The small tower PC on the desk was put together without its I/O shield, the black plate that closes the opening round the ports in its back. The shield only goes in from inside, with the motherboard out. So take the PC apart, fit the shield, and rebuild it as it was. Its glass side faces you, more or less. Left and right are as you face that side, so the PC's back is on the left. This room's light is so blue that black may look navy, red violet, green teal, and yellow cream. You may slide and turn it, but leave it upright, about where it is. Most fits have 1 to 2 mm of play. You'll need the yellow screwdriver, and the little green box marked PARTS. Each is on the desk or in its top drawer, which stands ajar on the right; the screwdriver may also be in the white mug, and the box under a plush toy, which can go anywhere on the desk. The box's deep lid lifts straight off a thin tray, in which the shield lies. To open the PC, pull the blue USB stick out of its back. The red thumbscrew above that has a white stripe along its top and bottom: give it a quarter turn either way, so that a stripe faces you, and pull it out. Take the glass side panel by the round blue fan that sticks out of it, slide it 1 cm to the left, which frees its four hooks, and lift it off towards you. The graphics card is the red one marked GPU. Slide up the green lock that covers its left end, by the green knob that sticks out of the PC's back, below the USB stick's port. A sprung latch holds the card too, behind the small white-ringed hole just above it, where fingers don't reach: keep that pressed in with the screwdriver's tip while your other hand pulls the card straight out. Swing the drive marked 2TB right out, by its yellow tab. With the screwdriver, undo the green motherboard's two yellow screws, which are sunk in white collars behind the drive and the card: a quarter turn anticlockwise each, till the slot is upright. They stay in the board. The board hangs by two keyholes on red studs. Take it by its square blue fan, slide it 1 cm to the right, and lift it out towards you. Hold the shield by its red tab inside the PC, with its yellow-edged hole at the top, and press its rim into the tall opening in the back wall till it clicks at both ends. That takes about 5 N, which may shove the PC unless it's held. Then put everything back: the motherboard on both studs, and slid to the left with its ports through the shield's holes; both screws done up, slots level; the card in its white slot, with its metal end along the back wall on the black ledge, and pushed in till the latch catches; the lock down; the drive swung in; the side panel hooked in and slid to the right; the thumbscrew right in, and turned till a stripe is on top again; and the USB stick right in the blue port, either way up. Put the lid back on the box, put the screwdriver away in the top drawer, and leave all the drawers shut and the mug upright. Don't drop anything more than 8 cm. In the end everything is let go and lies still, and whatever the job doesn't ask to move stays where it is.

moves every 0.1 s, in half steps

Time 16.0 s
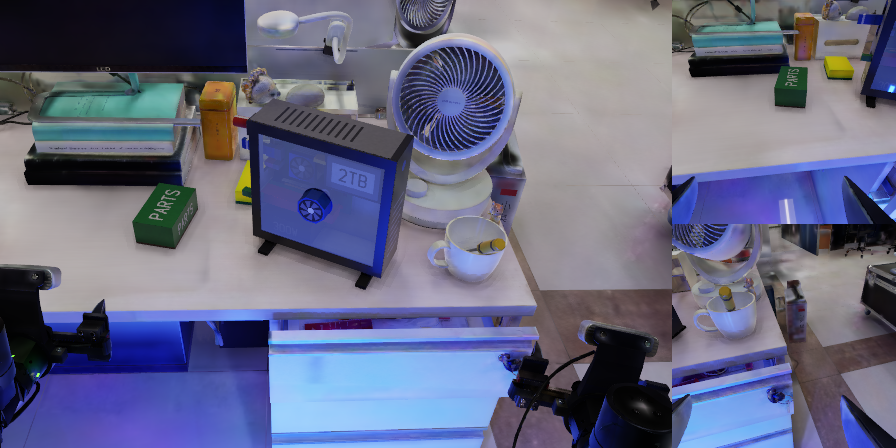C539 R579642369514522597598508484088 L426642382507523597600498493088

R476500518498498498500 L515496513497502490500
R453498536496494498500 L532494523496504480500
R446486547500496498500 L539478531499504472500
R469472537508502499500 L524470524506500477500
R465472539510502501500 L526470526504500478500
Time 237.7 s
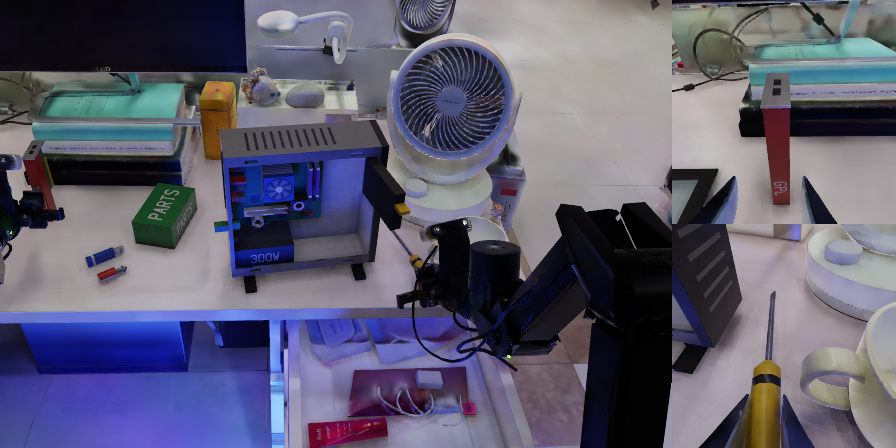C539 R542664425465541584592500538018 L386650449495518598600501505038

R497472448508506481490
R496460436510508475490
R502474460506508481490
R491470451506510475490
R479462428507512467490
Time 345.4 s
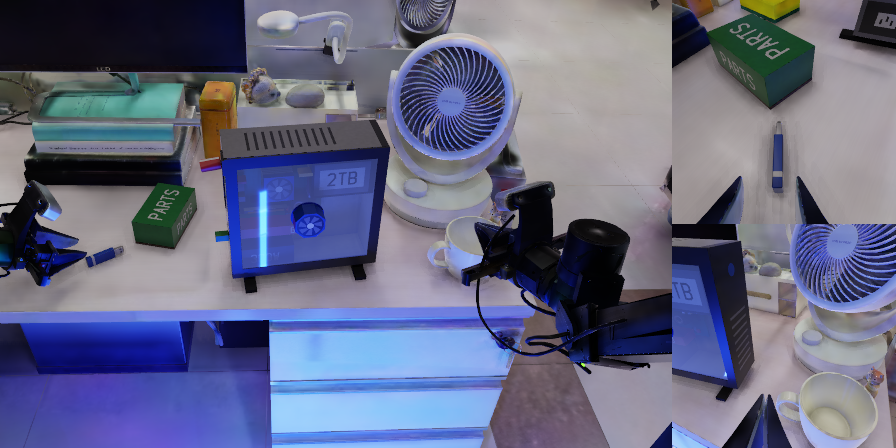C539 R554630412456518588589500545000 L410664430570547554560503420031

L505498493497502494500
L505498493
L506498495
L506498495
L506498495
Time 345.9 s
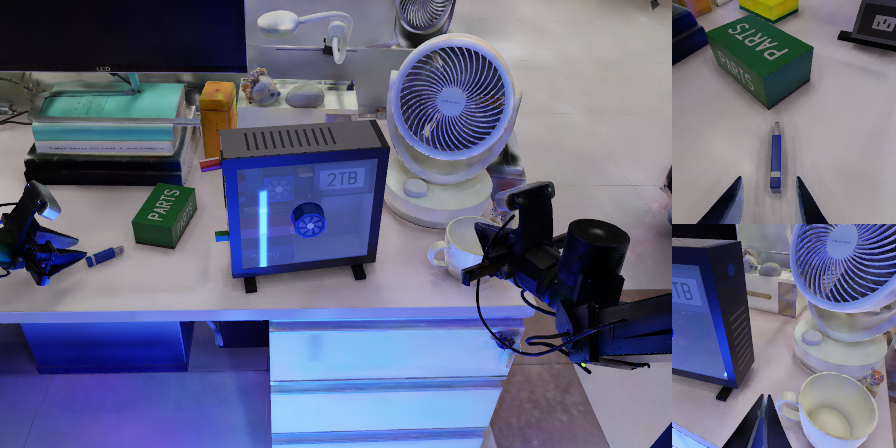C539 R554630412456518588589500545000 L411664429571546554560501420031

L504498496
hold
hold
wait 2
L509514507
L517530514
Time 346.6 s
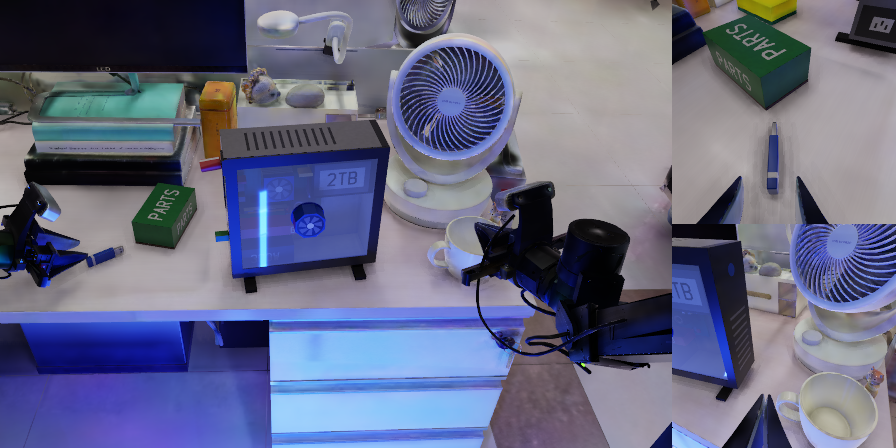C539 R554630412456518588589500545000 L412665429571546553560500420031

L522542520500500500500
L522542522
L509526515500500502483
L501510510498498502483
L497502506500498502490
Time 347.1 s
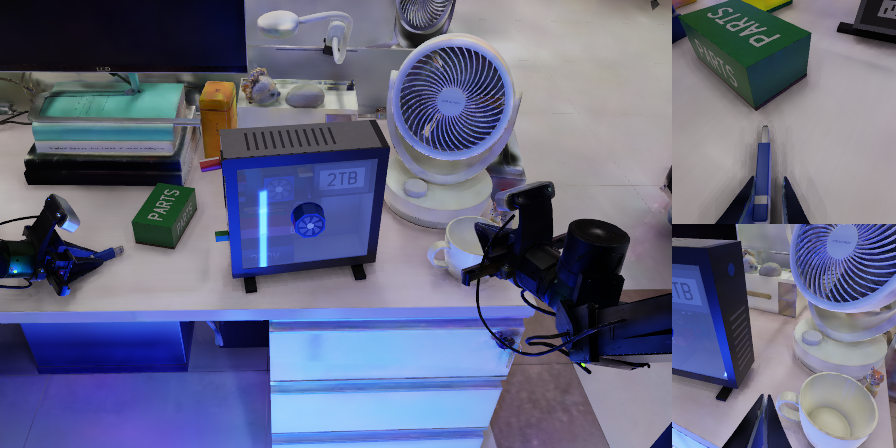C539 R554630412456518588589500545000 L416671432573545552558499419015

L494502505
L494502505
L496502502
L496502502500498502486
L498502502500498502486
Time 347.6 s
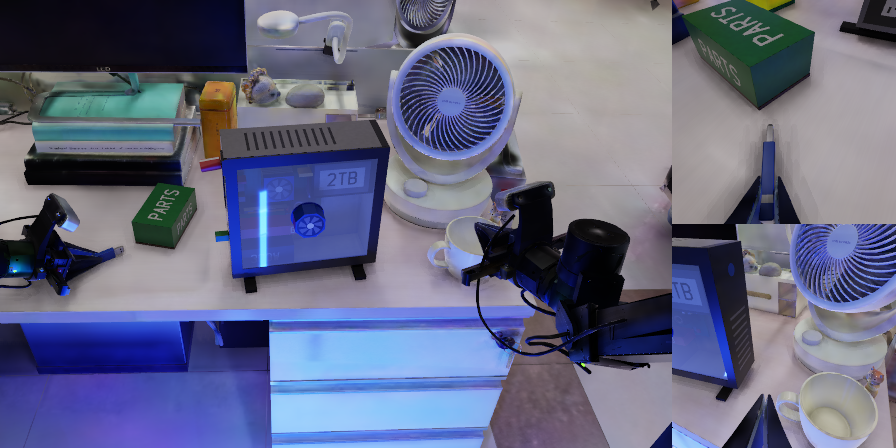C539 R554630412456518588589500545000 L415671432572545553559500419007

L498502500498500502493
L500502500498500502493
L500502500498500500493
L512460497500504500493
L526418496500510500493
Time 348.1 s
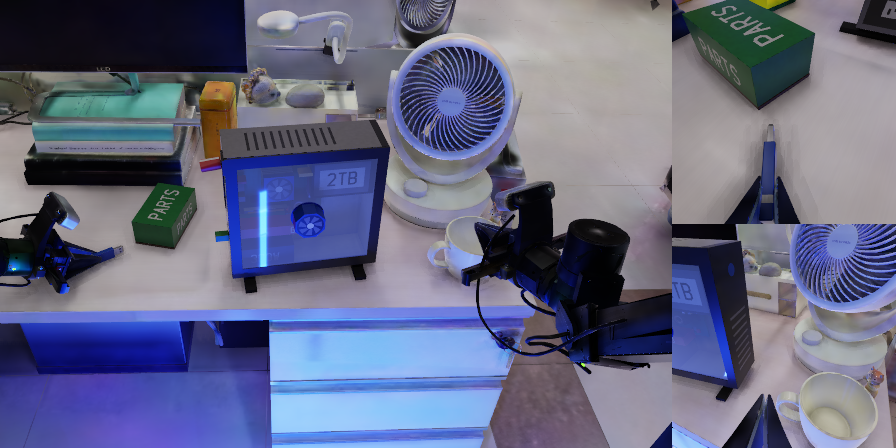C539 R554630412456518588589500545000 L416668432572546551559498419007

L558398495502522500493
L582406492502530498493
L597418483498536496493
L597414483500536496493
L595410483502536496493
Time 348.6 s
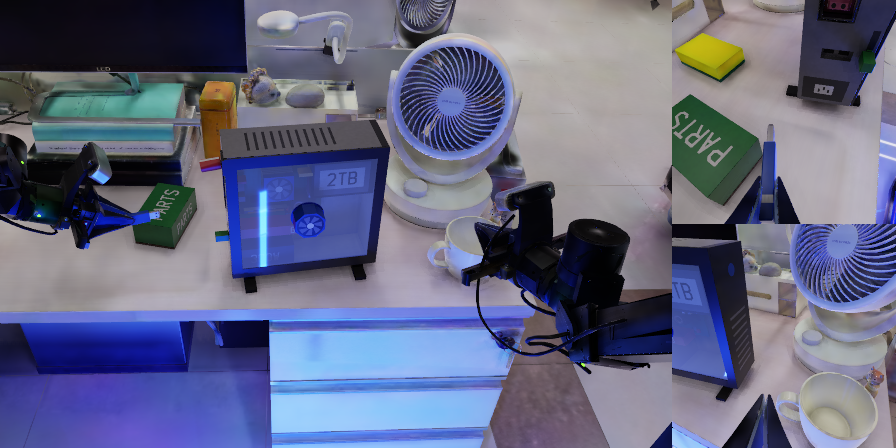C539 R554630412456518588589500545000 L434648431582547533538499408007

L595410483501536494493
L589422486499530494493
L587436488499526494493
L560464492498514496493
L534484497498506496493
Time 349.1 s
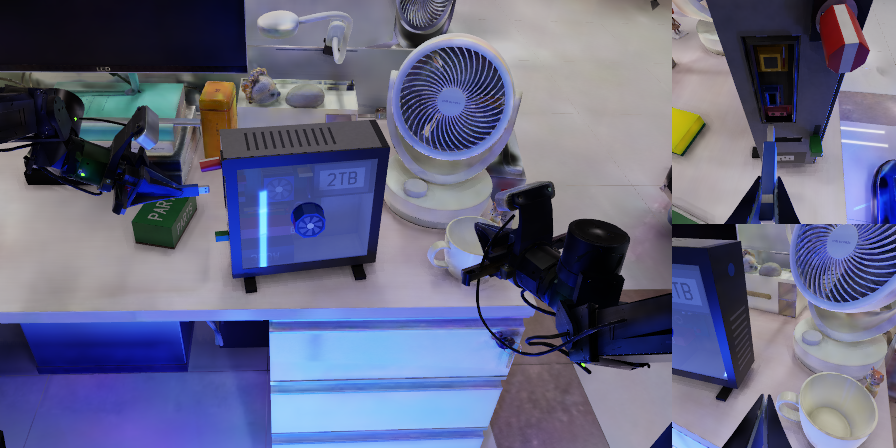C539 R554630412456518588589500545000 L452635430587546517519500402007

L518492500
L516492503
L518494502
L518494502
L512492501
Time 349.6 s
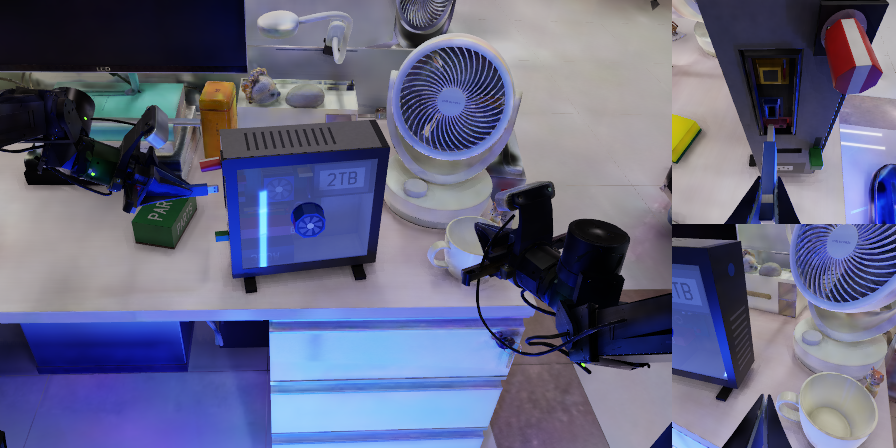C539 R554630412456518588589500545000 L455635430587546517519499402007

L506492501
L502492500
L502492500
L502492500
L502492500
L502492500
L502494500
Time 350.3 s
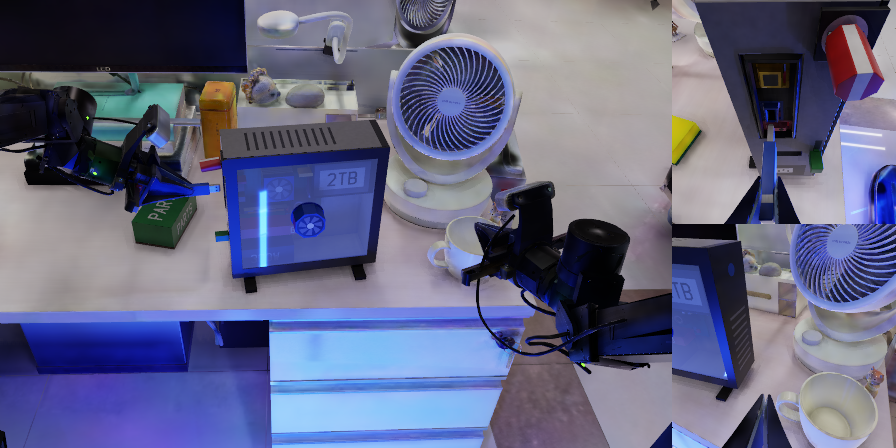C539 R554630412456518588589500545000 L456634431587545517519499402007

L500496500
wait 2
L502496500
L506496499498500498493
L508496499496498498493
L508498499494498497493
L508500499494498499493
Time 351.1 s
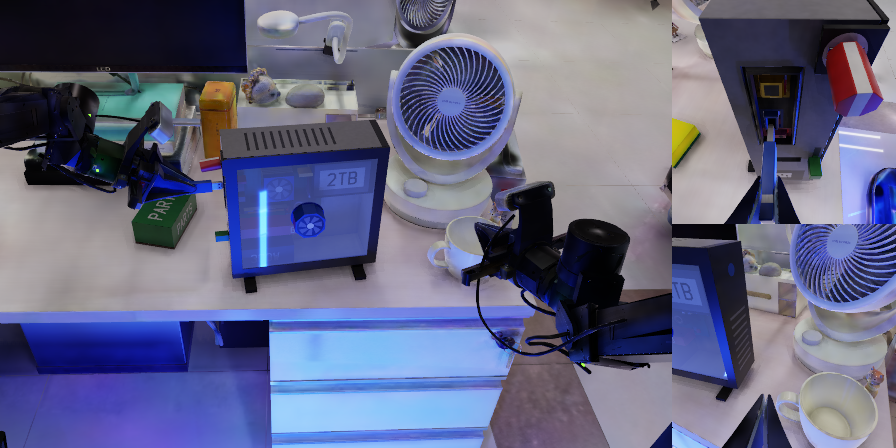C539 R554630412456518588589500545000 L457633431588545517520497402007

L508502499494498499493
L508502499494498499493
L506502501494498499493
L508502501
L510502501
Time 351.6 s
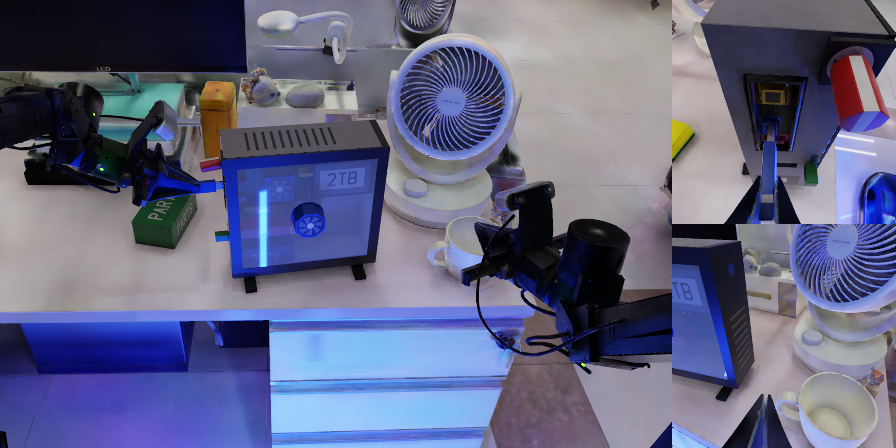C539 R554630412456518588589500545000 L458633431588545516522493403007

L514502503
L516500504
L518500504
L518500504
L514500503
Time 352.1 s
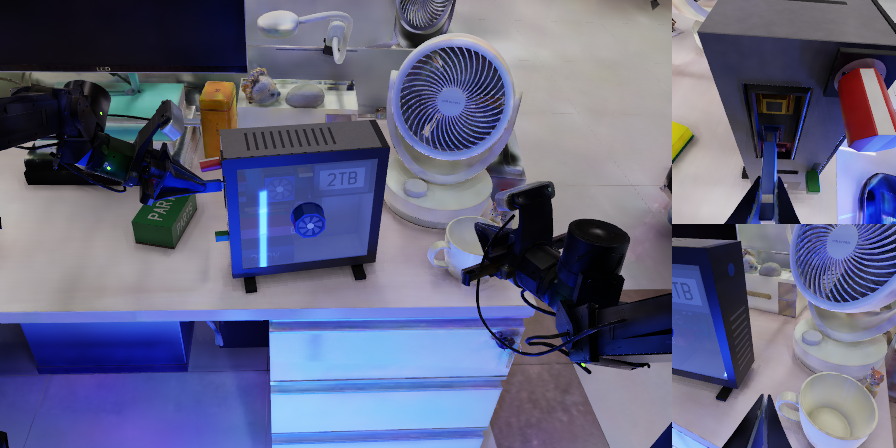C539 R554630412456518588589500545000 L460633431587546517522492403007

L500500500500500500493
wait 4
L502500498
hold
hold
L504502498
L504502500
L506500499
L506500499
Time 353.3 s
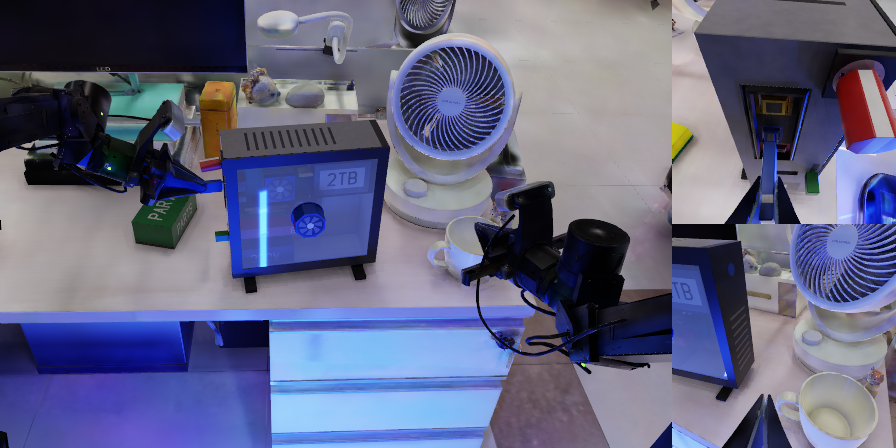C539 R554630412456518588589500545000 L460633431587546517522493403007

L510500501
L512500503500500498493
L512500503
L500500500500500500493
hold
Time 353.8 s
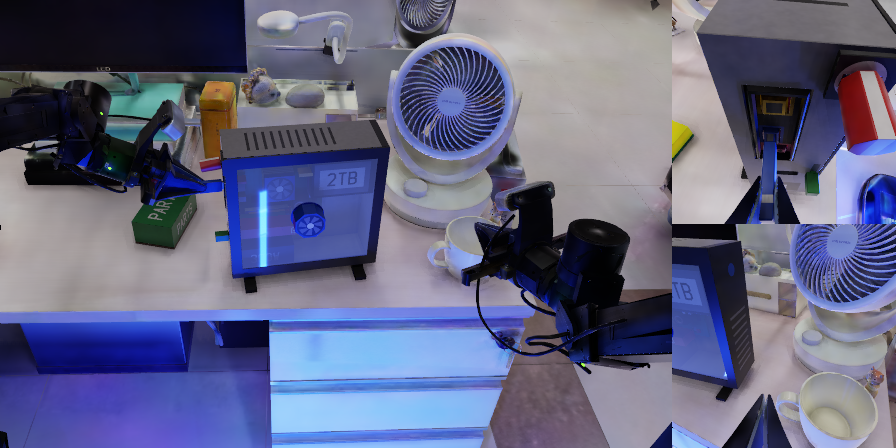C539 R554630412456518588589500545000 L460633431587546517523492403007

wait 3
L502500498500502498493
hold
hold
L502500500
L504500500
L506500499
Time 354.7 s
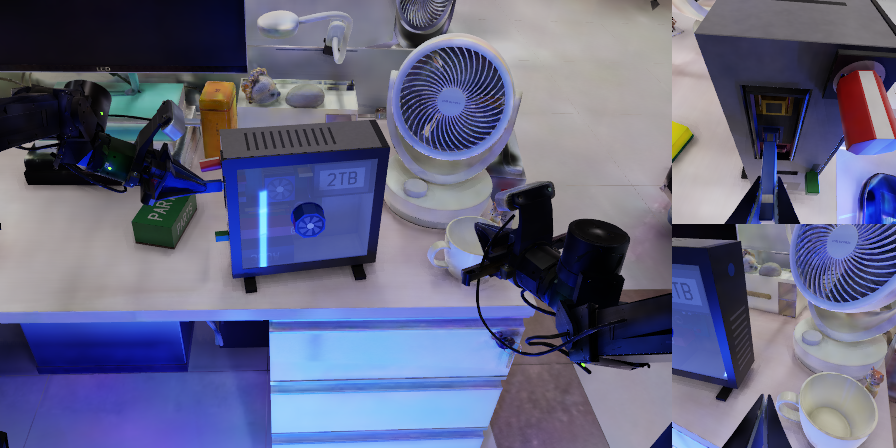C539 R554630412456518588589500545000 L460633431587546517523492403007

L506500501
L510500501
L512500503
L512500503
L512500503
L500500500500500500493
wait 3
L494502499
L488502497
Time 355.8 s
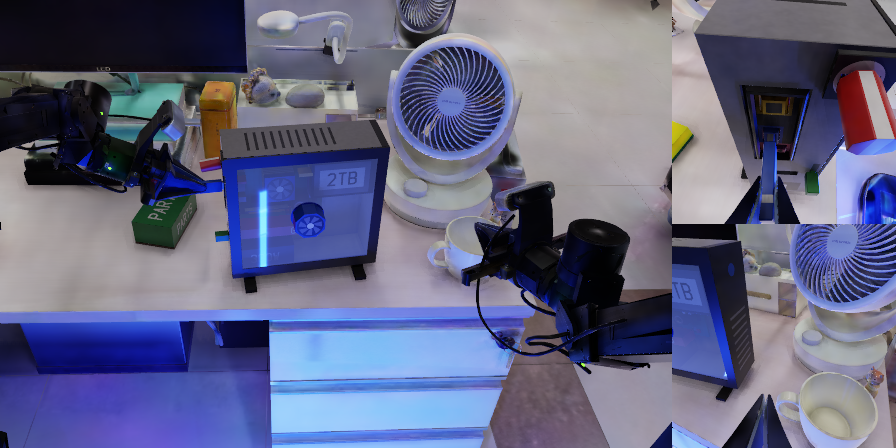C539 R554630412456518588589500545000 L460633431587546517523492403007

L484502496
L479502494
L482502496
L482502496
L480502496500500498493
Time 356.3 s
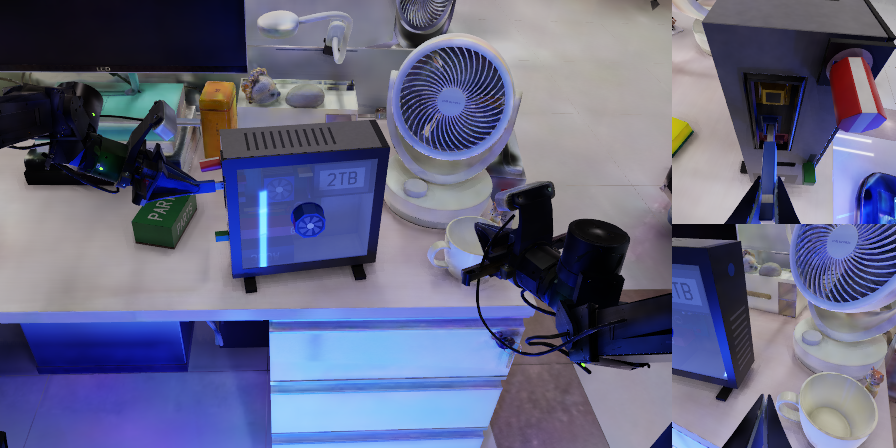C539 R554630412456518588589500545000 L458633430588545516522492403007

L484504497
L486506499
L490508501
L492508501
L492508501
L492508501
L492508501
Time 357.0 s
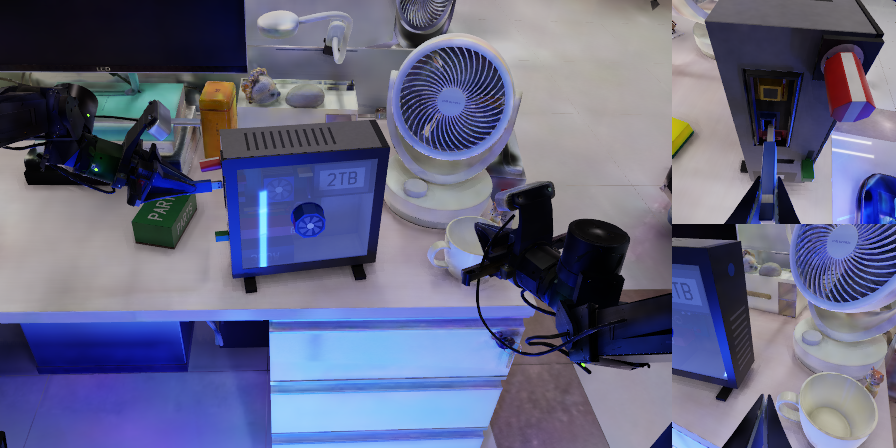C539 R554630412456518588589500545000 L457633430588544516522492403007

L494506501
L496504500
L498504502
hold
hold
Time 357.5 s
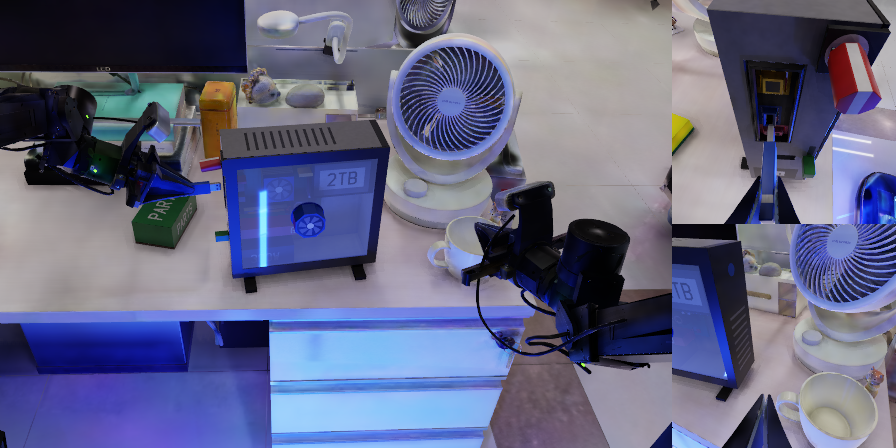C539 R554630412456518588589500545000 L456633430588545516522491403007

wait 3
L502498500
L504498502
L504498504
L506498503
L508498503
L508498503502498500493
L506498503
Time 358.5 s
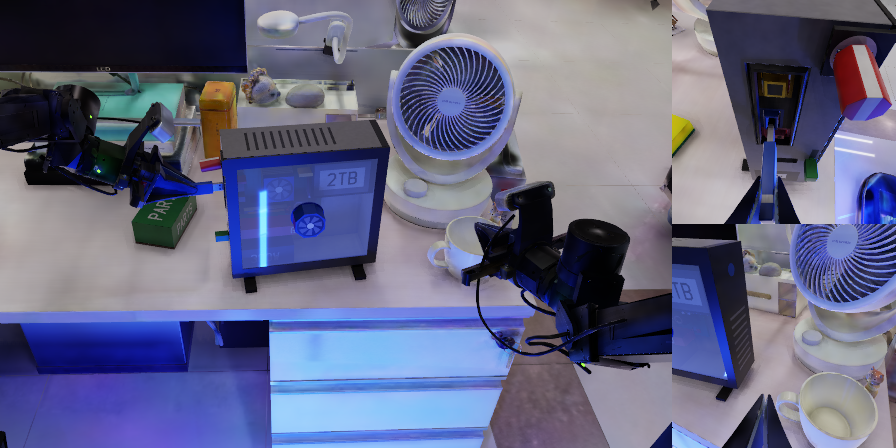C539 R554630412456518588589500545000 L457634430588545517523492403007

L506496503
L510492503
L512492503
L514492503
L518492502
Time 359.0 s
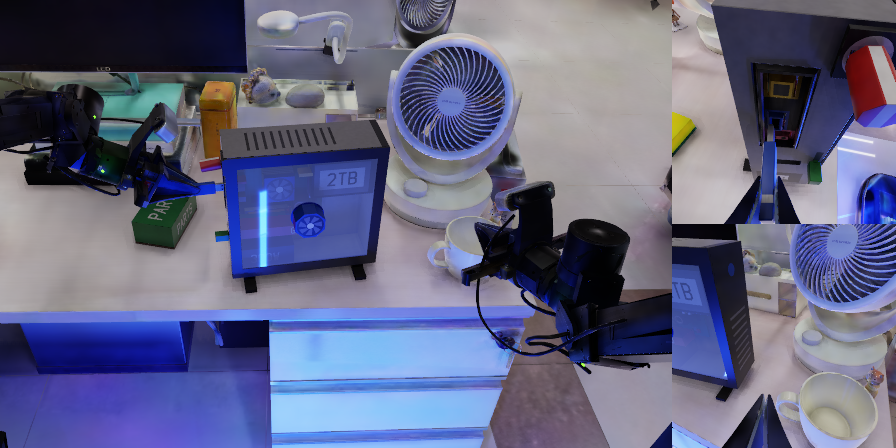C539 R554630412456518588589500545000 L458635431587546518525491403007

L524490502
L500500500500500500493
hold
hold
hold
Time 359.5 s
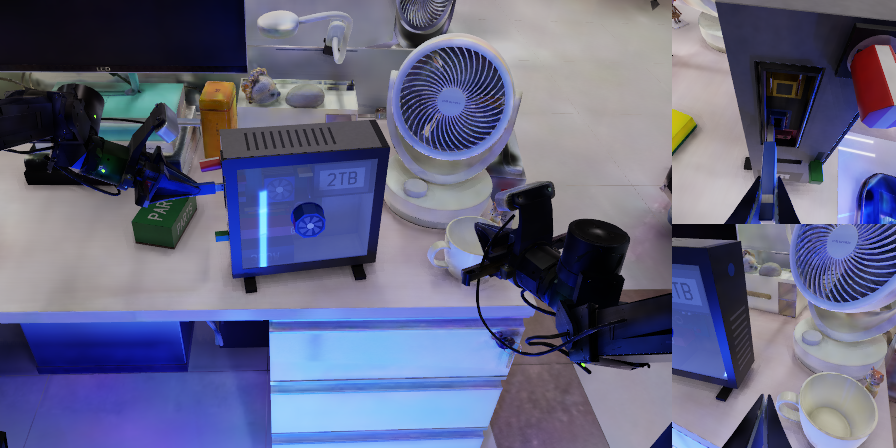C539 R554630412456518588589500545000 L458635431587547518525491404007

L504498498
L504496498
L504496498
L504494498
L504494496
L504492496502502498493
L504492496
L503490494
L503490494
L503488494502502496493
L504488496
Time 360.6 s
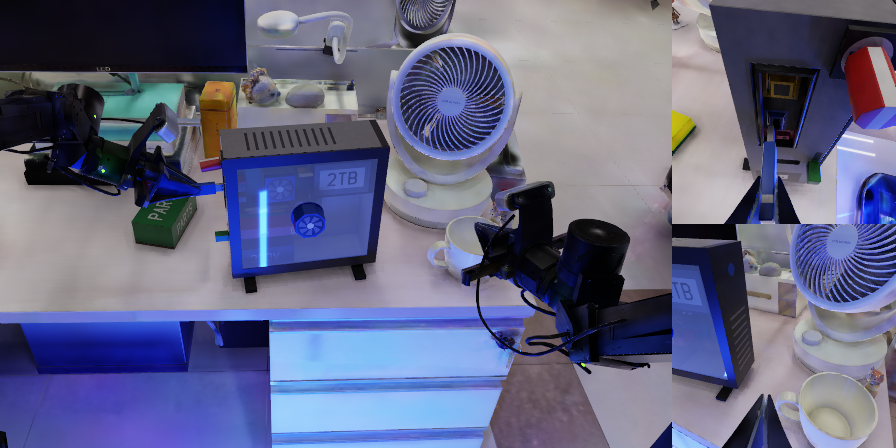C539 R554630412456518588589500545000 L458634431587546518525491404007

L503488494504502496493
L504488496
L502488498
L504490500
L506490499
